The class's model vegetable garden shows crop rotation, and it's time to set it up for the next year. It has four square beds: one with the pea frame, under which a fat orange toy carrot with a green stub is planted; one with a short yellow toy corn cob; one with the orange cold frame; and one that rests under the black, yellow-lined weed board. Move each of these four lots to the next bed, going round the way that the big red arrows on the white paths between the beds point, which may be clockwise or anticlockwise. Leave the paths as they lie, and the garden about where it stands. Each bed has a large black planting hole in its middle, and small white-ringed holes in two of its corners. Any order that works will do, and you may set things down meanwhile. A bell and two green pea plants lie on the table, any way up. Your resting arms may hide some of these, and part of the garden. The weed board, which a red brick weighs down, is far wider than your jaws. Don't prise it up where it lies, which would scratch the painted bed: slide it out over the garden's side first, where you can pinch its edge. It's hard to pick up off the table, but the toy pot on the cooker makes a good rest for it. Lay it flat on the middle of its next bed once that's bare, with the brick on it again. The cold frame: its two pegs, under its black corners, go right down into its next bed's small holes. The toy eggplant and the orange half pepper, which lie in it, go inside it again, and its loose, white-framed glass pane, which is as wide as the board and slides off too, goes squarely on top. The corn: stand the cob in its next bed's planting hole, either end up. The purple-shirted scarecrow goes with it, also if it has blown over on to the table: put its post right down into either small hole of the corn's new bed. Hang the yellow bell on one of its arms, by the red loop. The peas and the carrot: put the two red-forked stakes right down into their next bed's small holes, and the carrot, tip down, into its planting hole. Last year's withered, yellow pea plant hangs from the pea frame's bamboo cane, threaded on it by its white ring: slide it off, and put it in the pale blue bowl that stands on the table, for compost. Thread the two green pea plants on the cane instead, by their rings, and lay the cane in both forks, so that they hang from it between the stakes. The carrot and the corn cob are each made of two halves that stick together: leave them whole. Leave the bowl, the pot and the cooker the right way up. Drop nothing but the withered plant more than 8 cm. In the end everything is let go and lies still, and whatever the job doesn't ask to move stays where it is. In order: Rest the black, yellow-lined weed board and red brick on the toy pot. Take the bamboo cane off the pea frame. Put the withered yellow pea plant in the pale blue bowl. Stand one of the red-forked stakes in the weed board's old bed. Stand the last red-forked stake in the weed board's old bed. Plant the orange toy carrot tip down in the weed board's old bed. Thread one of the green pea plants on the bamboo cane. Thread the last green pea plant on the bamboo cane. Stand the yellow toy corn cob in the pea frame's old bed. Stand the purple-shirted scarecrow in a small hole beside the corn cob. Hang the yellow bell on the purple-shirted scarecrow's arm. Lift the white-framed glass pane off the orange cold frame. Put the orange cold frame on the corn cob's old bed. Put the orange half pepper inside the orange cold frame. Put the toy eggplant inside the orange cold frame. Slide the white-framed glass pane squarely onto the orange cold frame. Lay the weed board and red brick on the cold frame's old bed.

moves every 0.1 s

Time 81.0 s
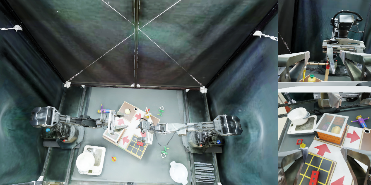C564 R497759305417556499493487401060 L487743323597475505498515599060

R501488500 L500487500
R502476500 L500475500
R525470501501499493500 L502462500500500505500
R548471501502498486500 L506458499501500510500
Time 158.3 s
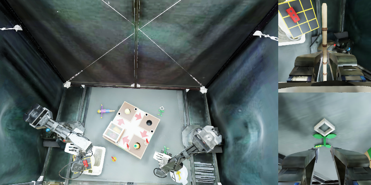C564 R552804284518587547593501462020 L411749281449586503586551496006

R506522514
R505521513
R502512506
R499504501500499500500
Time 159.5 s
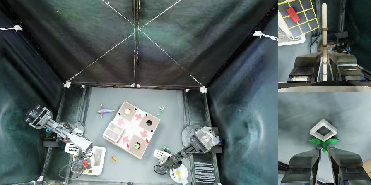C564 R553810288519586547592501462006 L411749281449586503586551496006

R499500499500500500492
hold
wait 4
R497487499498501502497 L501489500
R494474499497503504497 L501477500500501499495
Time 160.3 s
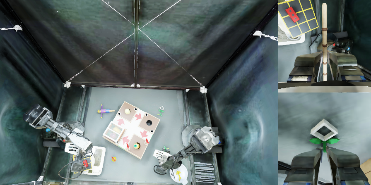C564 R553810287519586547592501461004 L411748281449586503586551496006

R476459494488512517497 L523475498495519494495
R458451490480521530497 L544478496490536490495
R445446488474527538497 L559485494488547486495
R441443487472528541497 L565489493487551484495
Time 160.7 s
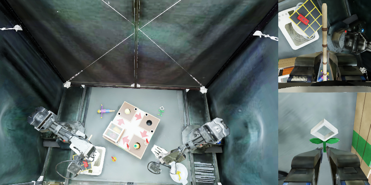C564 R539793283495597524576520438004 L427740279462592511578538451006

R441442485471528541497 L567491494487552483495
R440441485471527542497 L569490493487552483495
R440439485471527542497 L568489494487551483495
R440438486471527542497 L568489496487549483495
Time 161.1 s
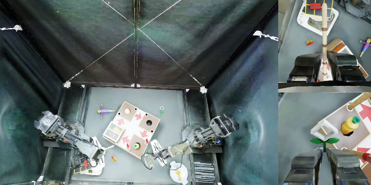C564 R519774277450587502536523409004 L450738275487599510530513406006

R445442488474524539497 L558496498489540485495
R449446489477521536497 L549504499491531487495
R460457491483516529497 L529512500494517492495
R469465489487511524497 L514517500497506496495
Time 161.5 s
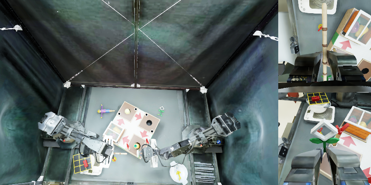C564 R502758275420560501500503400004 L464741274501600501496501400006

R472478492494505515497 L504514501
R472486495498501509497 L501505503
R481492498500500505497 L500500503
R489494502 L500498503
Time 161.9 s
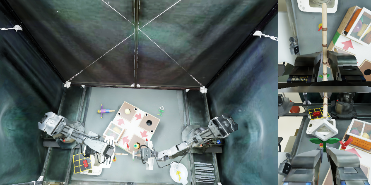C564 R495755272414552501498499400004 L465744273501600501496501400006

R494494503 L499498503
R496495503 L499497503
R496495503 L499498503
R496496503 L500498502
